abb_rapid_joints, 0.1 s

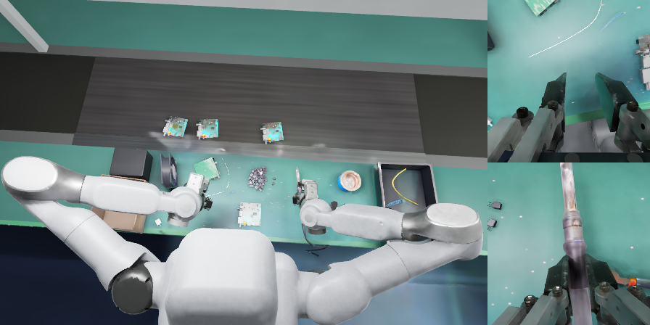R joints 44 25 -119 133 116 0 51, 345 -241 60, 42 1 -91, 12 -99 4, 16. L joints 128 42 -85 -144 -153 5 -66, 273 131 170, 25 -5 -97, -20 -98 0, 27. Camera 62 -25 1263, 32 2 -95, 6 -100 0
T_ROB_R: MoveAbsJ [44.0,25.4,-119.2,132.9,116.2,0.0,51.1], vmax, fine, tool0;
T_ROB_R: g_MoveTo 16.0;
T_ROB_L: MoveAbsJ [128.4,41.6,-85.0,-144.1,-153.4,4.5,-66.3], vmax, fine, tool0;
T_ROB_L: g_MoveTo 27.1;

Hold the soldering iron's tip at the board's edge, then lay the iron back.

T_ROB_R: MoveAbsJ [37.2,29.8,-113.8,130.9,122.5,12.5,55.5], vmax, fine, tool0;
T_ROB_R: g_MoveTo 0.0;
T_ROB_L: g_MoveTo 27.8;
